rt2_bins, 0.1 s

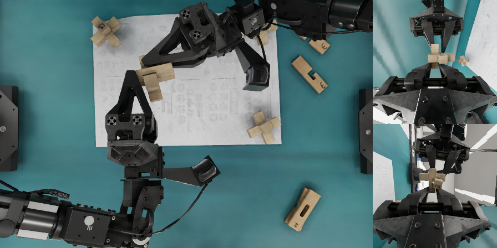R 101 59 231, -49 87 0, 1 1 100, 19. L 65 83 248, 99 3 -15, -15 1 -99, 19. Camera -4 6 698, 2 0 -100, 1 -100 0

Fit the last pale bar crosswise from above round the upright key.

0 128 128 128 128 128 128 255 127 128 127 131 124 127 255
